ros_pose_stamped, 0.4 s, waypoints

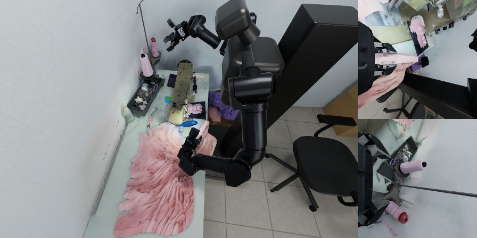R 462 -434 272, 76 31 -57, 37 -93 0, 107. L 144 176 34, -36 -77 -53, -90 43 0, 32. Camera 207 638 955, 7 -53 -84, -99 -13 0
right_pose: {position: {x: 0.4620, y: -0.4336, z: 0.2723}, orientation: {x: -0.870, y: -0.169, z: -0.455, w: 0.089}}
right_gripper: {position: 0.1066}
left_pose: {position: {x: 0.1438, y: 0.1755, z: 0.0342}, orientation: {x: 0.466, y: -0.740, z: 0.261, w: 0.410}}
left_gripper: {position: 0.0322}

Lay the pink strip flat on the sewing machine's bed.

left_pose: {position: {x: 0.1473, y: 0.1751, z: 0.0378}, orientation: {x: 0.478, y: -0.732, z: 0.267, w: 0.405}}
left_gripper: {position: 0.0138}
